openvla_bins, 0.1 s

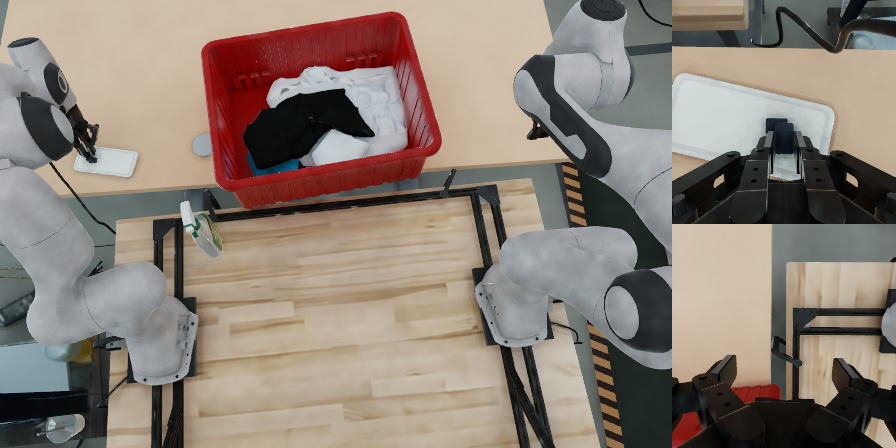R 435 -239 1040, 3 33 94, 7 94 -33, 85. L -720 -212 1324, 5 65 76, -100 9 -2, 17. Camera 1217, -1 -32 -95

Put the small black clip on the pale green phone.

128 128 128 128 128 128 255 128 128 128 128 128 128 16
